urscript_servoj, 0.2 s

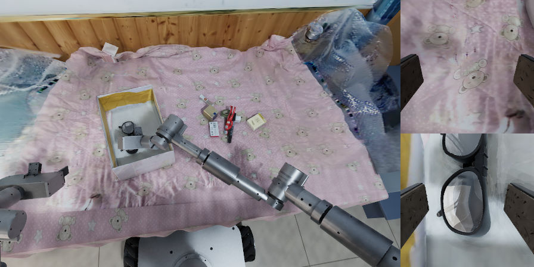R joints 162 -119 -109 -42 24 60 49, 497 223 45, 36 45 -81, 18 -89 -41, 66. L joints 95 112 -87 -136 7 95 -12, 360 456 141, 54 3 -84, 3 -100 -1, 78. Camera 153 27 872, 40 -9 -91, -7 -100 6
servoj([2.8203, -2.0816, -1.9108, -0.7260, 0.4177, 1.0459, 0.8592]) # right
rq_move(38) # right
servoj([1.6494, 1.9580, -1.5248, -2.3693, 0.1238, 1.6537, -0.2097]) # left
rq_move(0) # left

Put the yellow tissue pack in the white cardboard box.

servoj([2.8218, -2.0791, -1.9085, -0.7307, 0.4202, 1.0494, 0.8568]) # right
rq_move(40) # right
rq_move(1) # left
